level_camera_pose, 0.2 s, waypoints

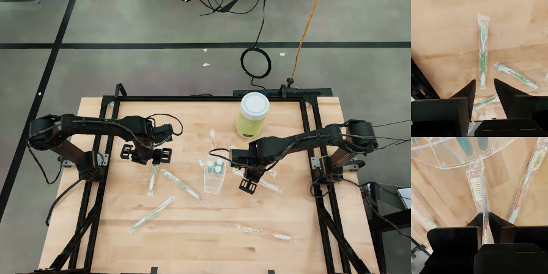R 161 962 275, -4 100 -6, 44 7 90, 8. L -232 947 322, -2 98 -17, 99 0 -11, 32. Camera 1035, -2 91 42, 100 2 0
R540740319496600494544507590008 L442737330498598483599500489032

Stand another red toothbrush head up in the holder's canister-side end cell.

R535728323463593501530511595000 L442737330498598483599500489033
